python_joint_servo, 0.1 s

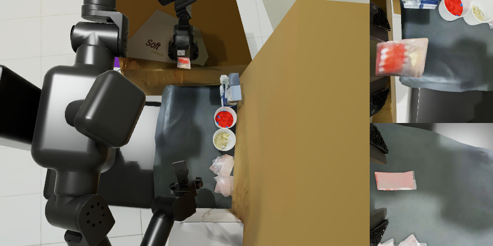R joints -38 -51 85 -117 11 43 46, 265 -136 112, -3 23 -97, 95 30 4, 66. L joints -3 110 -51 -120 27 -3 -30, 218 381 254, 2 -37 -93, -100 -7 0, 52. Camera 263 -139 1436, -2 20 -98, 100 7 0
right.servo_j([-0.660, -0.898, 1.483, -2.039, 0.199, 0.745, 0.799])
right.gripper.move(0.066)
left.servo_j([-0.051, 1.913, -0.898, -2.086, 0.475, -0.046, -0.530])
left.gripper.move(0.052)

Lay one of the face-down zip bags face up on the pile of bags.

right.servo_j([-0.683, -0.714, 1.627, -1.850, 0.343, 0.892, 0.840])
right.gripper.move(0.065)
left.servo_j([-0.003, 1.983, -0.875, -2.188, 0.399, 0.219, -0.469])
left.gripper.move(0.047)
